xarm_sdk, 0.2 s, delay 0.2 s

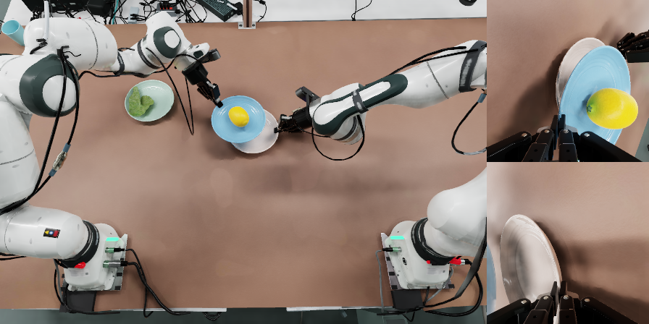R 423 -100 30, 5 67 -74, -3 -74 -67, 6. L 502 121 94, -44 -52 -73, -48 -55 68, 5. Camera -108 19 1021, 38 1 -93, -1 -100 -2
right.set_servo_cartesian([423.1, -100.5, 30.1, -137.7, -0.7, -3.2])
right.set_gripper_position(61)
left.set_servo_cartesian([502.4, 121.2, 94.5, 136.9, -0.5, -40.8])
left.set_gripper_position(48)

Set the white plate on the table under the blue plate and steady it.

right.set_servo_cartesian([429.0, -91.8, 29.0, -137.6, -0.1, -4.3])
right.set_gripper_position(0)
left.set_servo_cartesian([502.4, 121.3, 94.4, 137.1, -0.5, -40.7])
left.set_gripper_position(0)
